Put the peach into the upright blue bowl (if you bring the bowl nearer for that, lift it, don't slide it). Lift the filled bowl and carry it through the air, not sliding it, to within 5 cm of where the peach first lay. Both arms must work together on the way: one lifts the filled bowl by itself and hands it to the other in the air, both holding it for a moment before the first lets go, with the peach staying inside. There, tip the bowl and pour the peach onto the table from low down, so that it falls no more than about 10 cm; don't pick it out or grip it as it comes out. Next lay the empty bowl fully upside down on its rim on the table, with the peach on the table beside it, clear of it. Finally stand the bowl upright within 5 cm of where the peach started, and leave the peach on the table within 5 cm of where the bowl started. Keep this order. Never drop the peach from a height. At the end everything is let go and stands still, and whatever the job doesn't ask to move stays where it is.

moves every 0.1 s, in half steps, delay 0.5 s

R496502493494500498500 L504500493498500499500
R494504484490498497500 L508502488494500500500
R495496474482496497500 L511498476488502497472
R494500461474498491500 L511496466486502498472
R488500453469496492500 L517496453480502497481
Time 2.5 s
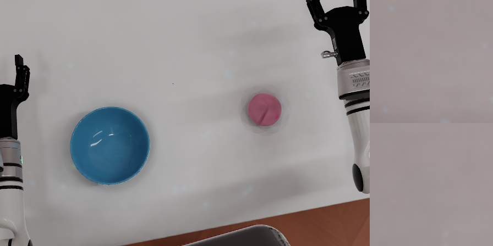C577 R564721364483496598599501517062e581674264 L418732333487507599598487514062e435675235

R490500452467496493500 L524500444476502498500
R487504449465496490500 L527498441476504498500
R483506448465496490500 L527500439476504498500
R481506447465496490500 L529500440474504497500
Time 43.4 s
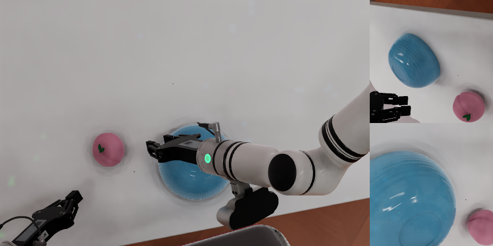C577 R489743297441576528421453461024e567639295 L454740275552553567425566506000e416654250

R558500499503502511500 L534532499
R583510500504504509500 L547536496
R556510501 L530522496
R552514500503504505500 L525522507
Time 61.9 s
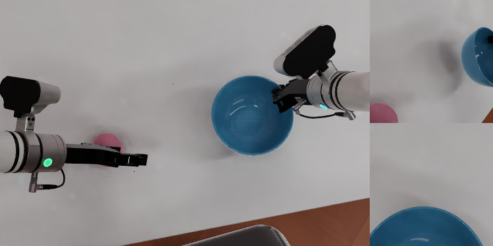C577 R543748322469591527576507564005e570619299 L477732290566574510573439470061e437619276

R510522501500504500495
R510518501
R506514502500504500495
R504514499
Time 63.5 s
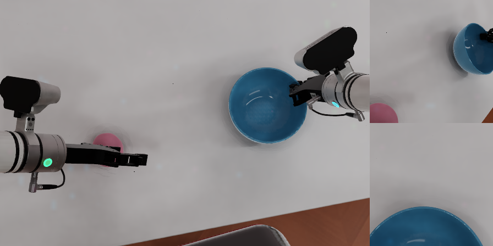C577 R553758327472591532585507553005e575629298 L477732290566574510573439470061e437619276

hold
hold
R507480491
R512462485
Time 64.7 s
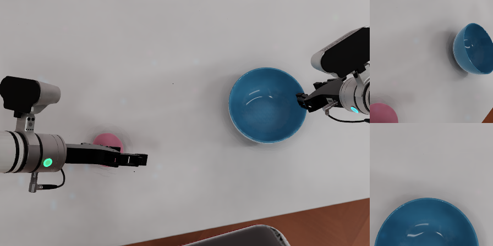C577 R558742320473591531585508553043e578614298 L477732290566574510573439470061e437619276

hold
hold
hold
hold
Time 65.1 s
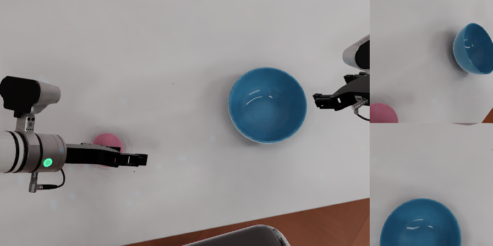C577 R565731318473591532585507552061e584603295 L477732290566574510573439470061e437619276

hold
hold
hold
hold
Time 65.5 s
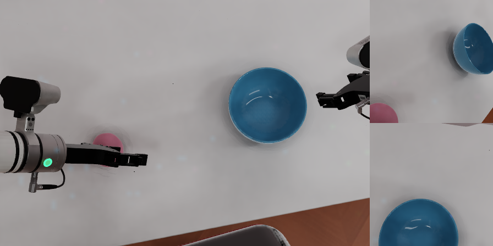C577 R565731318473591532585507552061e585602295 L477732290566574510573439470061e437619276

hold
hold
hold
hold
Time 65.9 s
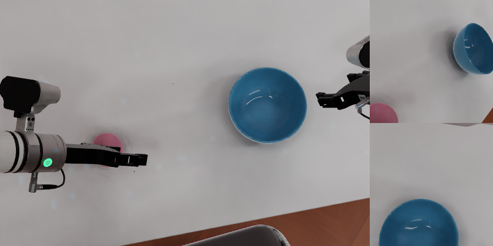C577 R565731318473591532585507552061e585602295 L477732290566574510573439470061e437619276

done
